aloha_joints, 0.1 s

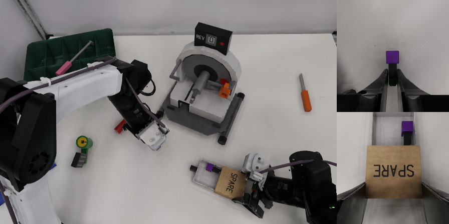R joints 23 59 4 12 -37 -28, 163 -140 22, 31 79 -54, 93 -37 0, 72. L joints -25 116 81 -66 33 114, 282 101 50, -37 -44 -82, -70 71 -6, 11. Camera -3 6 703, 50 7 -86, 4 -100 -5
[-0.436, 2.026, 1.407, -1.150, 0.584, 1.998, 0.13, 0.406, 1.029, 0.070, 0.217, -0.652, -0.493, 0.84]

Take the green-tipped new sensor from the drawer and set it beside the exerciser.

[-0.443, 2.074, 1.392, -1.126, 0.575, 1.987, 0.00, 0.406, 1.029, 0.070, 0.217, -0.652, -0.493, 0.71]
